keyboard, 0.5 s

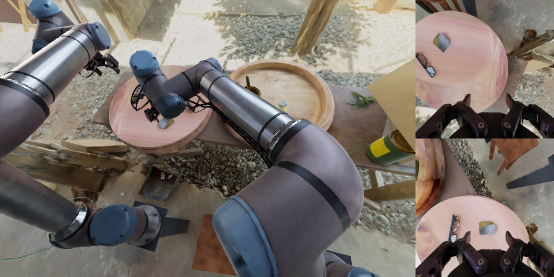R -259 576 444, -17 97 17, -70 0 -72, 87. L -536 501 655, 0 98 21, -100 0 -1, 87. Camera 764, -10 88 47, 99 11 0

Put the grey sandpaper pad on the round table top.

R> a1
